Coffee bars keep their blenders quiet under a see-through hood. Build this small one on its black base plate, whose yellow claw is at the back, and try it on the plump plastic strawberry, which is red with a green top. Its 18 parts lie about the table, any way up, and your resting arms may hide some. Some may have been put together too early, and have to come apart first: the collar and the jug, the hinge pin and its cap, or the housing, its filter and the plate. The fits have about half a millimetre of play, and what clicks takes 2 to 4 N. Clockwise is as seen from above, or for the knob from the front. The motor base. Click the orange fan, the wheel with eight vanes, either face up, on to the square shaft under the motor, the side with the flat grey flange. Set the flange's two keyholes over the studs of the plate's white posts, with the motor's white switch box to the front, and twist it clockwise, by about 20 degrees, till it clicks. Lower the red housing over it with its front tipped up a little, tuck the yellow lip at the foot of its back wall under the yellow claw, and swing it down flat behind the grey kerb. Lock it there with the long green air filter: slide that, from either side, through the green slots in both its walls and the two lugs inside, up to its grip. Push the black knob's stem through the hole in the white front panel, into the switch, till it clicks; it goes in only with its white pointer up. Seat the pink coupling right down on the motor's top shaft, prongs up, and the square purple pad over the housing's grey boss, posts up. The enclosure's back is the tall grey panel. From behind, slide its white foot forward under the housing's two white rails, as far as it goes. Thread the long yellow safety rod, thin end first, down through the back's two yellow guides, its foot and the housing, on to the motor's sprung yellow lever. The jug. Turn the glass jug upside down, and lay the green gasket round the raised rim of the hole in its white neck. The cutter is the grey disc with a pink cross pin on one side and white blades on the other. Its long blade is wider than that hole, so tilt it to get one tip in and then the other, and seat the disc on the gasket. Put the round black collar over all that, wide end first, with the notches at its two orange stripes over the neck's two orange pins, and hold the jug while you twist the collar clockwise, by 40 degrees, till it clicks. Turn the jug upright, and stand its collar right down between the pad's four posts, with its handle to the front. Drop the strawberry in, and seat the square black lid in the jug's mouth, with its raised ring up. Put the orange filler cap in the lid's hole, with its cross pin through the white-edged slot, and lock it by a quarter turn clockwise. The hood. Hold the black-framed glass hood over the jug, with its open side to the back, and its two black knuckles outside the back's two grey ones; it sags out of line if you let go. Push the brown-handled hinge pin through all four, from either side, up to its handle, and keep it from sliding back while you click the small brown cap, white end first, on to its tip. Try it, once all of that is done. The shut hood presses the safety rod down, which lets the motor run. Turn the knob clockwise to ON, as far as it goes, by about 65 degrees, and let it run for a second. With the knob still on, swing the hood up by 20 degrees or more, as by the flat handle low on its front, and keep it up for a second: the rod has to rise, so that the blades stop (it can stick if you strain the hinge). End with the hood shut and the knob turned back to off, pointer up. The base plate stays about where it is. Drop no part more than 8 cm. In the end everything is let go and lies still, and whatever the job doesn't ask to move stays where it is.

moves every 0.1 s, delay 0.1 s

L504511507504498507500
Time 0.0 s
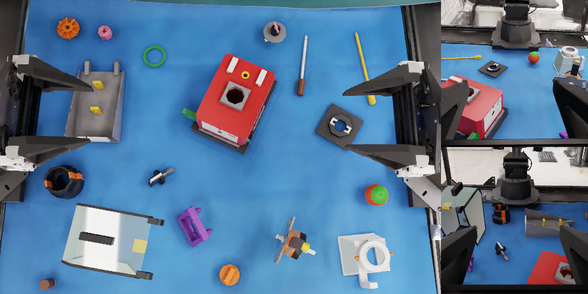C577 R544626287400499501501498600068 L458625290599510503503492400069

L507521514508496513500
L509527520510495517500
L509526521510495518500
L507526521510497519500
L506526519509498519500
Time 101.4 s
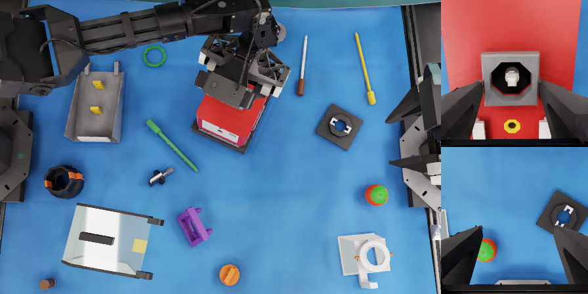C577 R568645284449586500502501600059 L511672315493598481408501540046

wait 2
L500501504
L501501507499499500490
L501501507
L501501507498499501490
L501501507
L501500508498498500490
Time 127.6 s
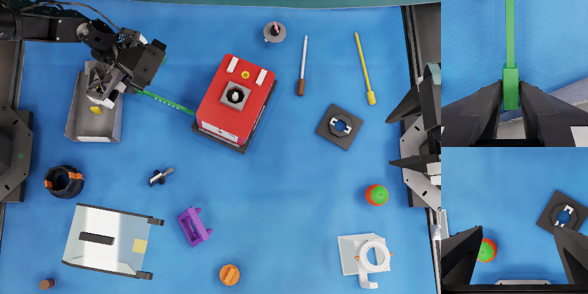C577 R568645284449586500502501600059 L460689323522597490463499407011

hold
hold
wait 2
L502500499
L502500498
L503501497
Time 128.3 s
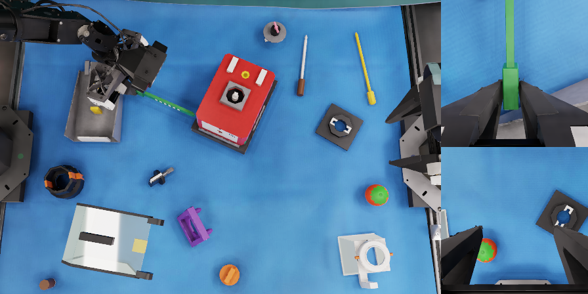C577 R568645284449586500502501600059 L461689323522597490462499407011

L504501497
L503500499
hold
hold
hold
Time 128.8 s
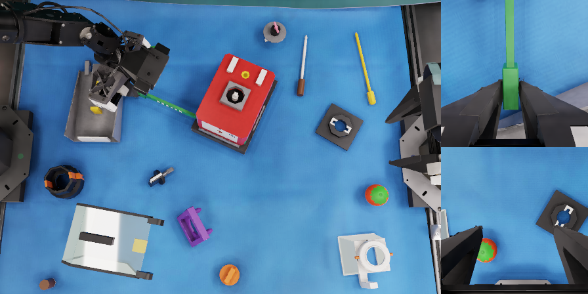C577 R568645284449586500502501600059 L462688322522597490462499407011

L502502500
L503502500499501500490
L504501499
L504501498
L505500497
L507500496
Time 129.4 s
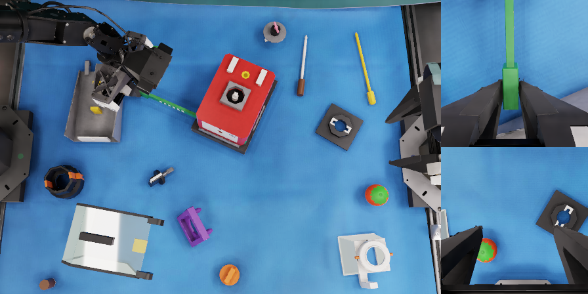C577 R568645284449586500502501600059 L463689322521597489462498408011

L508499496
L509499495
L508499496
L506499497
L506499497
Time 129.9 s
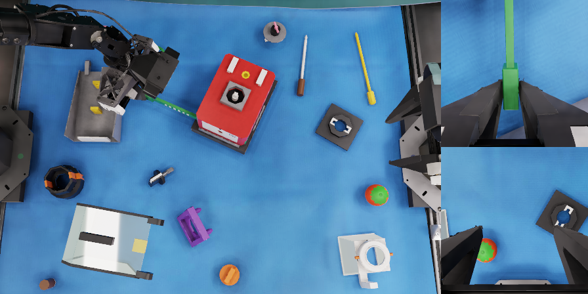C577 R568645284449586500502501600059 L466689320521597489461498408011

L507500497
L507499498
L507499498
L507500498
L507500498
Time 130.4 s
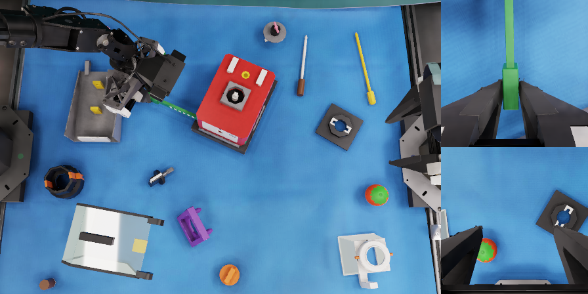C577 R568645284449586500502501600059 L469689319521597489461498408011

L507499498
L507499497
L507499498
L507499498
L507499498
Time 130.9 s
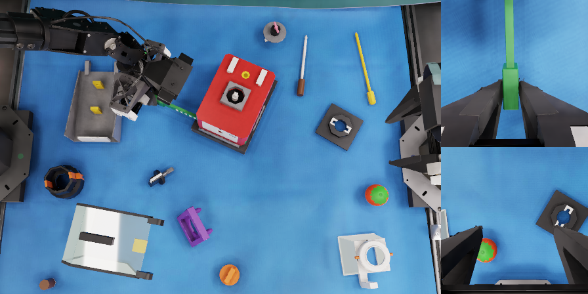C577 R568645284449586500502501600059 L472689317521597489461498408011

L506499498
L507499498
L507499498
L507499498
L507499498
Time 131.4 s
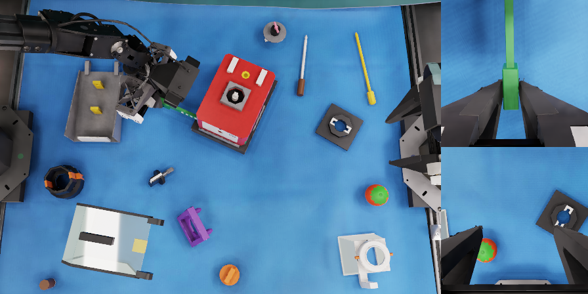C577 R568645284449586500502501600059 L474689316521597489461498408011

L507499498
L507499498
L506499498
L507498498
L507498498
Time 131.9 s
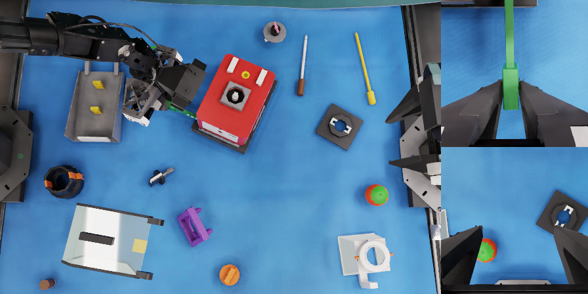C577 R568645284449586500502501600059 L477689315521597489461498408011

L507498498
L507499498
L507499498
L507498498
L507499498
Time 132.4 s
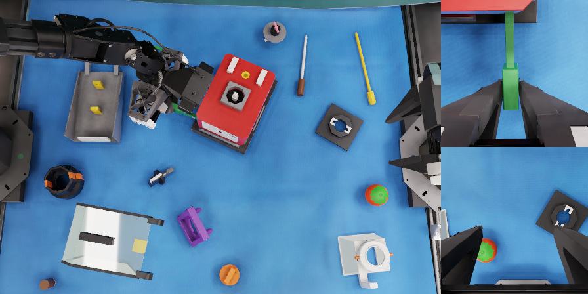C577 R568645284449586500502501600059 L480689313521597489461498408011

L506499498
L507499498
L507499497
L507499498
L507498498
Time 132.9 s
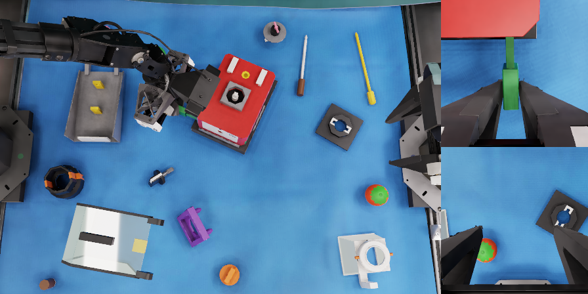C577 R568645284449586500502501600059 L483689312521597489461498408011

L507498498
L508498497
L500500500500500500490
L500500500
hold
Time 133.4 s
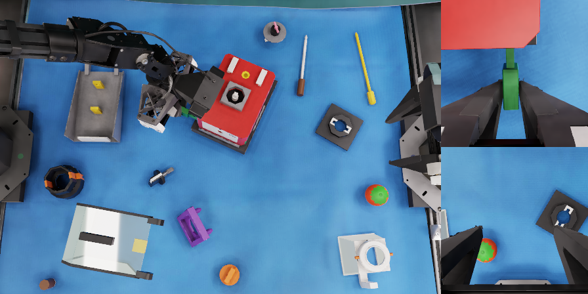C577 R568645284449586500502501600059 L484689312520597489461498408011

hold
L501499500
L502498498
L505498497
L507498496
L509498496
L510498495
L509500497
L508500498
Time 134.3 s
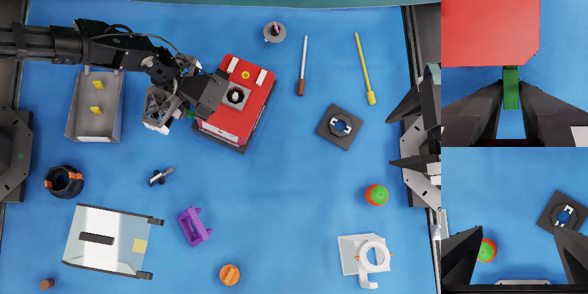C577 R568645284449586500502501600059 L486689311520597489461498408011

L508500497
L509500497
L506500498
L505500499
L503500500
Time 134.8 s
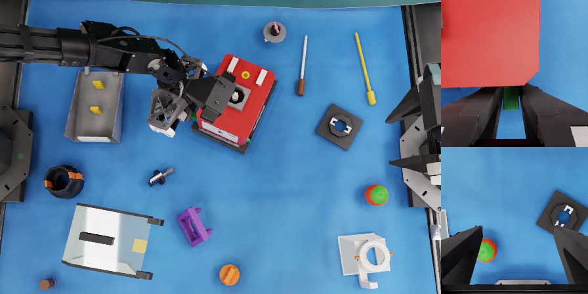C577 R568645284449586500502501600059 L488689309520597489461497408011

L503500500
L503500500
L503500500
L503500500
L503500500
L503500500
L502500500
L503500500
L503500500
L503500500
L503500500500500499514
L503500500500500499512
L502500500500500499509
L502498500
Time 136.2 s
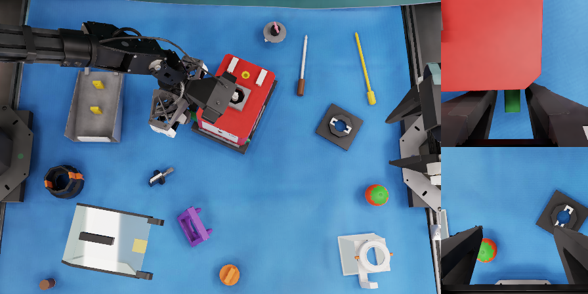C577 R568645284449586500502501600059 L489689309520597489461497408022

L502497500
L500498500
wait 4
L496480503
L491462505
L490451500499495502506
L491450494498489504506
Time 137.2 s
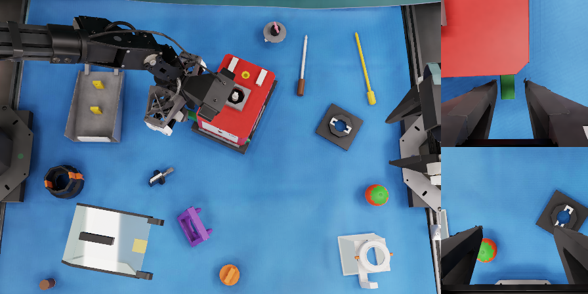C577 R568645284449586500502501600059 L488682309520597488461497408023

L492458487497484507500
L493467479496483508500
L493480475497483508500
L493488476498482508500
L493496477499481508500
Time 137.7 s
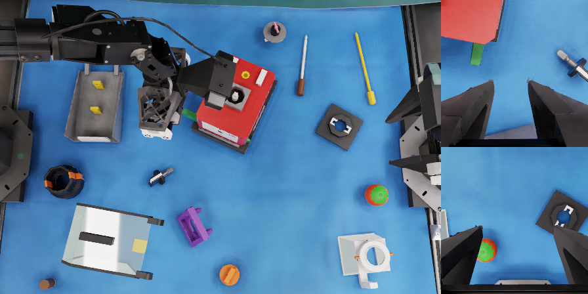C577 R568645284449586500502501600059 L484667302512598487487489401027

L493501478499481508500
L491507478499481509500
L490511478500481509500
L488515479501481509500
L486518479501481510500
